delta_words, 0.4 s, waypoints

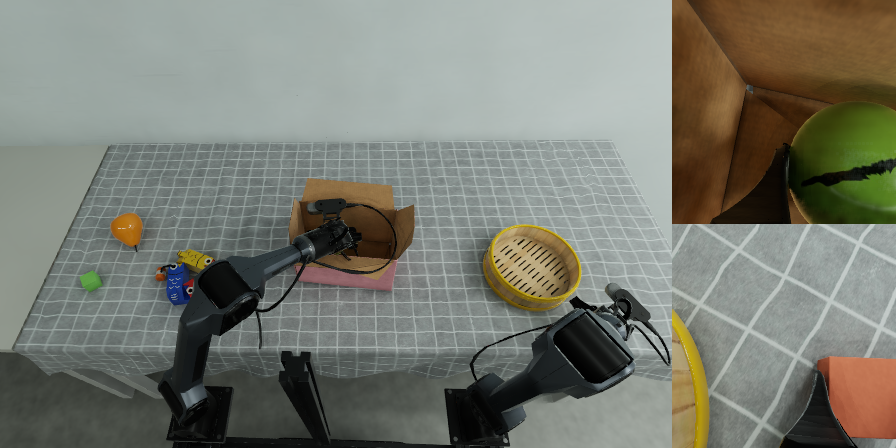R 587 912 323, 48 84 24, 45 1 -90, 35. L -34 876 550, -6 89 46, 100 2 9, 75. Camera 939, -2 82 57, 100 2 0

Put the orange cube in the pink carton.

R right 0 close 9 L left 3 down 4 away 1 tipaway 0 open 15
